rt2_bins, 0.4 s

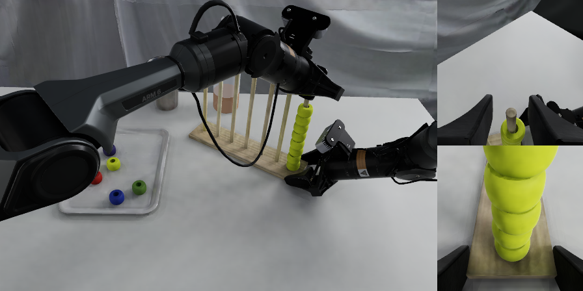R 432 -176 12, 39 72 -58, 87 -49 -2, 71. L 450 -162 215, 60 -57 -57, -69 -73 0, 32. Camera -62 -20 513, 74 3 -67, 5 -100 2

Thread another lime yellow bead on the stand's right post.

0 128 128 128 128 128 128 95 95 159 159 129 129 128 156
